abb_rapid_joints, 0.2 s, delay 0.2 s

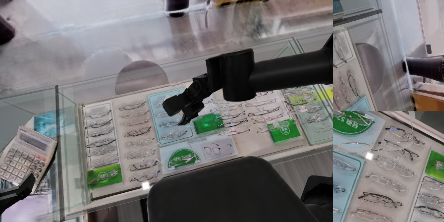R joints 85 -136 -71 -123 -46 39 40, 331 -40 79, -15 41 -90, 94 35 0, 40. L joints 27 23 66 -153 1 75 -86, 256 434 227, 75 -34 -58, -39 -92 4, 107. Camera 162 43 732, 30 -7 -95, -23 -97 0
T_ROB_R: MoveAbsJ [85.2,-135.7,-70.7,-123.3,-45.8,39.0,39.7], vmax, fine, tool0;
T_ROB_R: g_MoveTo 40.3;
T_ROB_L: MoveAbsJ [27.1,23.4,66.5,-153.0,1.1,75.4,-86.5], vmax, fine, tool0;
T_ROB_L: g_MoveTo 106.6;

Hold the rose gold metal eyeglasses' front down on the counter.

T_ROB_R: MoveAbsJ [85.9,-137.2,-73.2,-129.8,-50.6,45.7,34.0], vmax, fine, tool0;
T_ROB_R: g_MoveTo 39.6;
